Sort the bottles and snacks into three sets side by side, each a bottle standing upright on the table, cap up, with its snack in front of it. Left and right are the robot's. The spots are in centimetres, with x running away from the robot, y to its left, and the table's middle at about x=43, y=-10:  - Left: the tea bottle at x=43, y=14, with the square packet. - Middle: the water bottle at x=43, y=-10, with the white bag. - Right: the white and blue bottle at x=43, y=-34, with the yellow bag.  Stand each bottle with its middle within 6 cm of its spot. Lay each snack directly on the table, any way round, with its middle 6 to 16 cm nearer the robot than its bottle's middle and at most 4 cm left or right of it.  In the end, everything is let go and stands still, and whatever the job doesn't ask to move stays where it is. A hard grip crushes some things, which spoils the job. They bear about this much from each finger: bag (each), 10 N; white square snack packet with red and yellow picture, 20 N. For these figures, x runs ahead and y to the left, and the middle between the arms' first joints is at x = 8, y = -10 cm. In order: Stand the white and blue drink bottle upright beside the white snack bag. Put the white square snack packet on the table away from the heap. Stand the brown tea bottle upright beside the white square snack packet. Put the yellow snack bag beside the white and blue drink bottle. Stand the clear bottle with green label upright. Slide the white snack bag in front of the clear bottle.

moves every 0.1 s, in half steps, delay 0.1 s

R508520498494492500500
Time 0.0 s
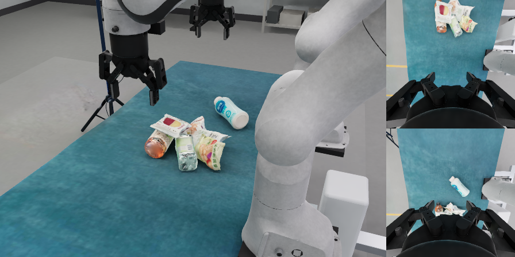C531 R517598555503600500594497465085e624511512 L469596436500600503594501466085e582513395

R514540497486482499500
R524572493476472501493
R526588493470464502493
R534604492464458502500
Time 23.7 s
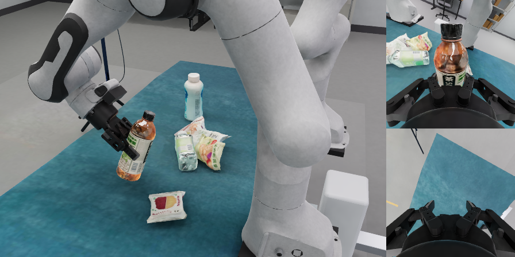C531 R511610621500600500600500507085e583505535 L466644451573559466472480406062e491529419

L481506435514538457490
L485512441512532463490
L487518449510528466490
L491526472505516482490
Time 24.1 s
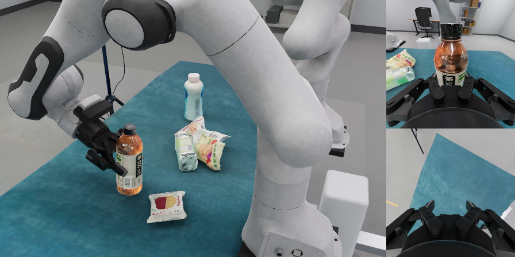C531 R511610621500600500600500507085e583505535 L463647441578544455451499413062e483537418

L495530490500506494490
L498526500
L500518496
L500520498
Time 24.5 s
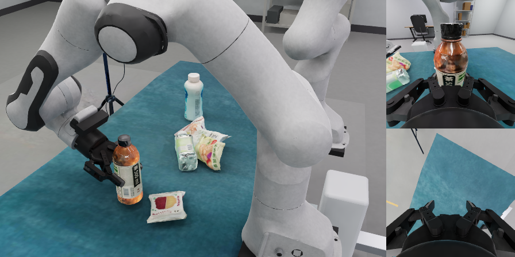C531 R511610621500600500600500507085e583505535 L463651440578543454449501414062e480542418

L500520498
L500514498
L498506498
L498504498498500500523
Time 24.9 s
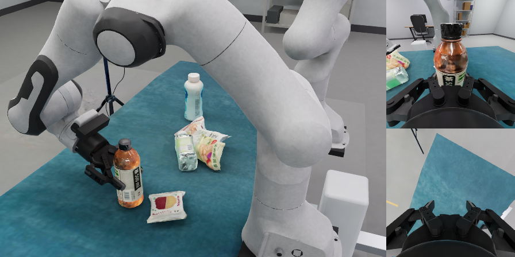C531 R511610621500600500600500507085e583505535 L463653440578543454449501414062e479543419

L498504498498500500523
L500504498498500500523
L500508498498500500515
L502508498498500500506
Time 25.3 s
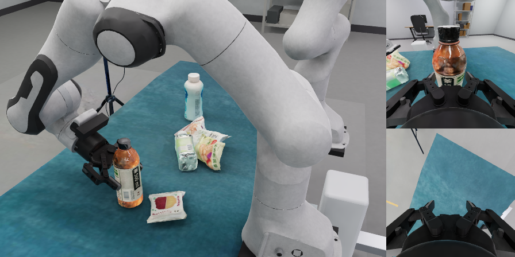C531 R511610621500600500600500507085e583505535 L463653440578542454449500414085e479543419

L500506498
hold
hold
hold
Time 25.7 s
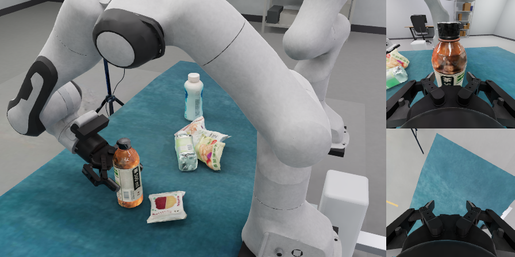C531 R511610621500600500600500507085e583505535 L463654440578542454449500414085e479544419

hold
L481490511
L461478524
L432450543
L419434550
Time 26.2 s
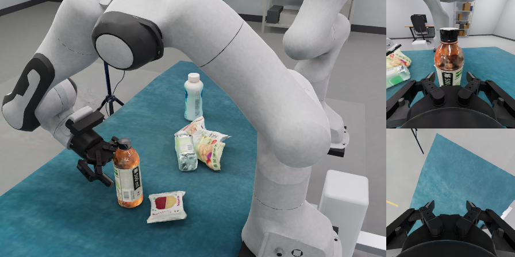C531 R511610621500600500600500507085e583505535 L453647445577543453449499414085e479545423

L462440578501508512500
L511458601503516524500
L558484621504524534475
L562498619504524538475
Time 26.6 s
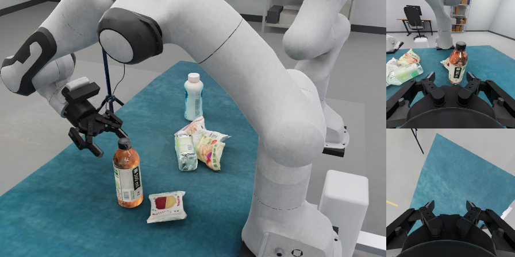C531 R511610621500600500600500507085e583505535 L454639464565554446440493420081e483542430

L567512603506522540480
L577514598506524540489
L594508587506526542500
L604508575506526544500
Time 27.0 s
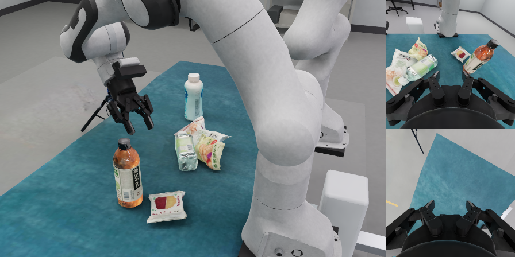C531 R511610621500600500600500507085e583505535 L473641488531573439431474433060e500529438

L616512552506526544500
L620512536506526544500
L625508516506524542500
L628506506506524540500
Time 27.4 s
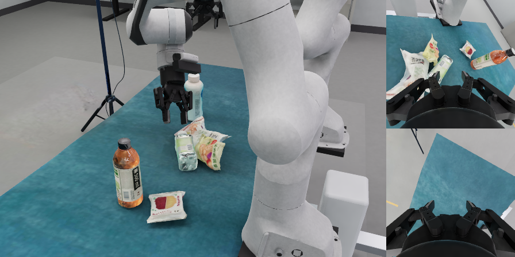C531 R511610621500600500600500507085e583505535 L498643495495580440430454445060e518519440

L618506494506522536500
L610506494506520532500
L578506494505512522500
L552504497503508516500
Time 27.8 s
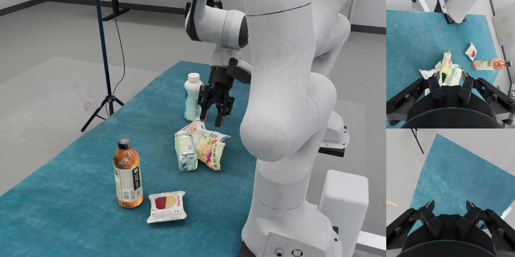C531 R511610621500600500600500507085e583505535 L519644494472578444434442452060e529514440

L516502501502502506500
hold
hold
hold
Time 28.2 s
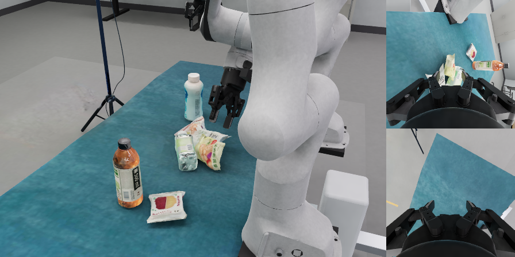C531 R511610621500600500600500507085e583505535 L520644494469578445435440453060e532513440

hold
hold
L495520486500502500500
L487538473500506500500
L478556461500506500500
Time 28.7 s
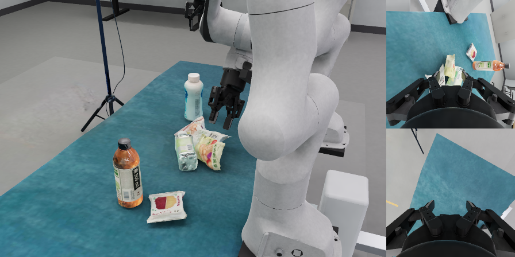C531 R511610621500600500600500507085e583505535 L519649490468578446434441454060e530514441

L474558461
L476548469
L481542473
L485530481
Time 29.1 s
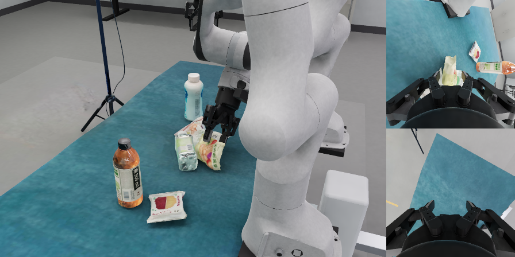C531 R511610621500600500600500507085e583505535 L515658484468578446434441455060e527516442

L487526483
L490514492500502502482
L496506498500502502482
L500502500500502500487
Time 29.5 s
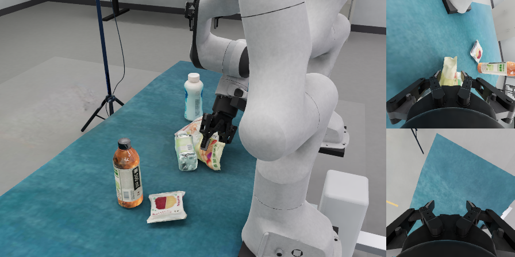C531 R511610621500600500600500507085e583505535 L514660482467577446433440455044e525516443

L498500502
L498484500
L498468500
L498450498
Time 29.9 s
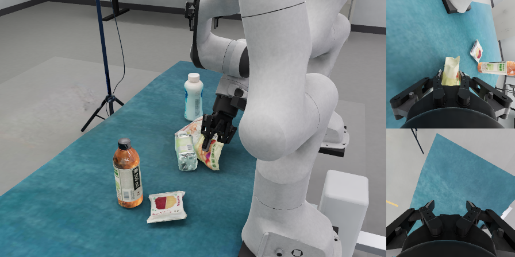C531 R511610621500600500600500507085e583505535 L514658483467578446433441455043e527515442

L500446498
L500456496
L500464496
L500482496
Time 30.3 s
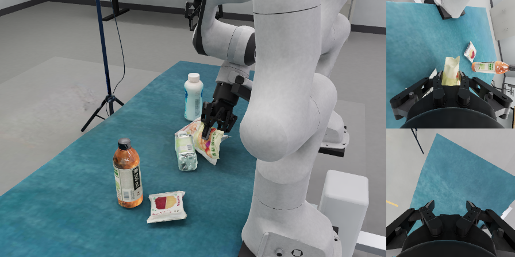C531 R511610621500600500600500507085e583505535 L514649482467577446433440455043e534511436

L500492498
hold
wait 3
L505490520502504498500
L510478541502508496500
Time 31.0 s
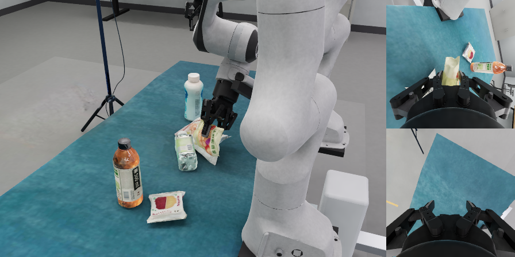C531 R511610621500600500600500507085e583505535 L514647485466578448432442456043e536510435

L516460577504516492500
L519450593505522488500
L524458613509524486500
L524472619507526484500
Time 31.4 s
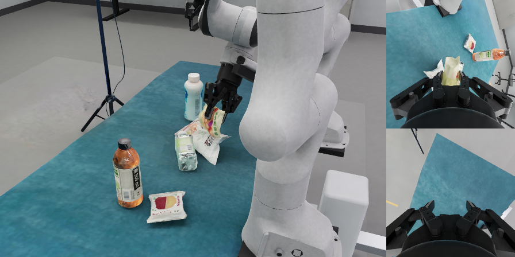C531 R511610621500600500600500507085e583505535 L518639502465583456422449464043e534512438

L524502623507528484500
L520518625507528486500
L520542619507526486500
L520556617507526486500
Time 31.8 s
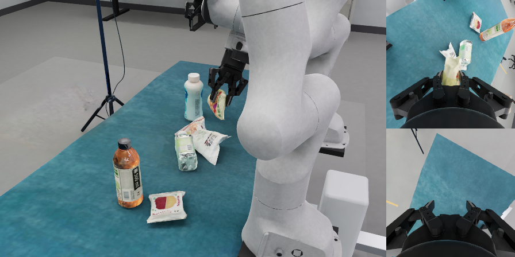C531 R511610621500600500600500507085e583505535 L523642528468589468411460479043e527520449

L517568601507522488500
L514570589506518492500
L505556550504512496500
L501546522
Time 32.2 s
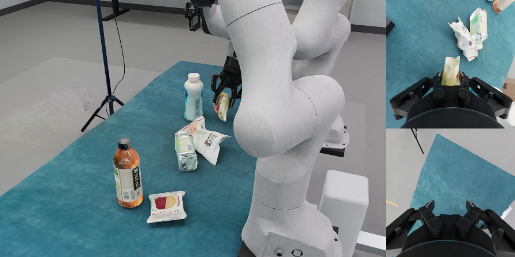C531 R511610621500600500600500507085e583505535 L527657545471593475406468490043e520532461

L496534502
L496528502
L500516504
L500506504
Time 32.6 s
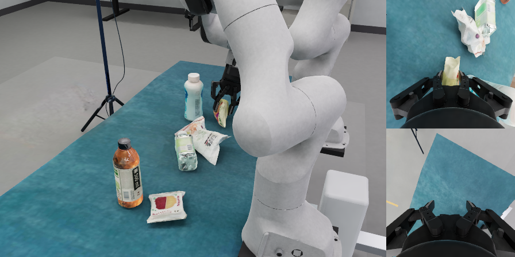C531 R511610621500600500600500507085e583505535 L526661544471592475406468490043e519535464

L500504502500500502524
L500504502500500502524
L500502502500500502520
L498500502500500500511
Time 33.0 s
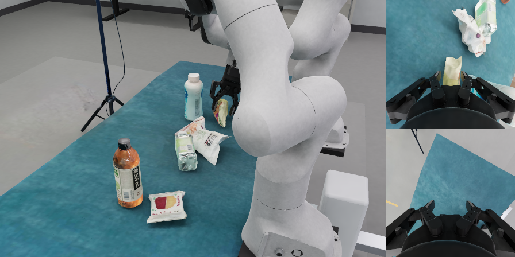C531 R511610621500600500600500507085e583505535 L527661545471592475406467490065e520535464

hold
hold
hold
hold
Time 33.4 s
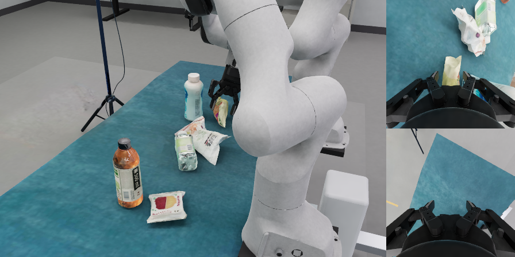C531 R511610621500600500600500507085e583505535 L526661545470592475406467490067e520535464

L508480504
L513462511
L515444513
L513442511
L506438500
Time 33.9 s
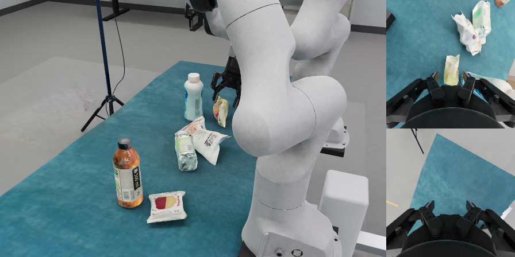C531 R511610621500600500600500507085e583505535 L529652547470592476406467490067e522532462

L500430492498500498500
L472436451495498490507
L446450413493496484507
L425476388491494480505
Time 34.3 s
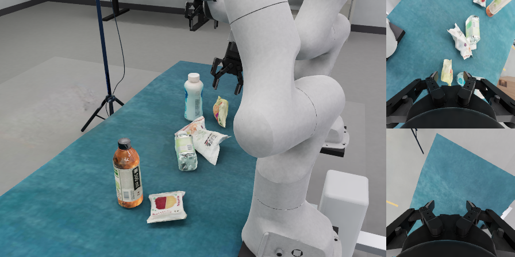C531 R511610621500600500600500507085e583505535 L524640539476593471405472490074e524524453

L429486390493496480500
L439500393491498480500
L437508395493496480500
L433524397493496480500
